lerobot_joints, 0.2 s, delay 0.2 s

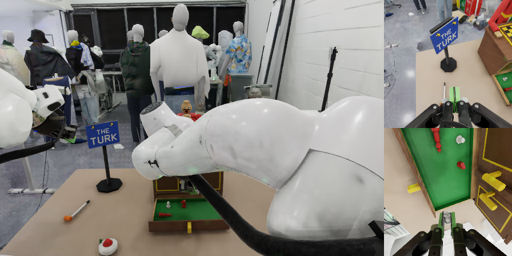R joints -54 -38 94 -112 15 114 -45, 412 -21 151, 25 -32 -91, 95 -10 30, 14. L joints 3 -55 -5 -158 -20 149 22, 436 378 331, 71 -13 -69, -18 -98 0, 0. Camera -309 -22 623, 94 0 -33, 0 -100 -1
{"right_j1.pos": -53.7, "right_j2.pos": -38.3, "right_j3.pos": 94.2, "right_j4.pos": -111.9, "right_j5.pos": 15.4, "right_j6.pos": 113.6, "right_j7.pos": -44.9, "right_grip.pos": 17, "left_j1.pos": 3.0, "left_j2.pos": -54.9, "left_j3.pos": -5.4, "left_j4.pos": -158.1, "left_j5.pos": -19.9, "left_j6.pos": 148.8, "left_j7.pos": 22.3, "left_grip.pos": 0}

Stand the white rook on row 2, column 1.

{"right_j1.pos": -45.3, "right_j2.pos": -44.0, "right_j3.pos": 84.1, "right_j4.pos": -117.7, "right_j5.pos": 21.9, "right_j6.pos": 129.6, "right_j7.pos": -29.0, "right_grip.pos": 0, "left_j1.pos": 3.0, "left_j2.pos": -54.9, "left_j3.pos": -5.4, "left_j4.pos": -158.1, "left_j5.pos": -19.9, "left_j6.pos": 148.8, "left_j7.pos": 22.3, "left_grip.pos": 0}
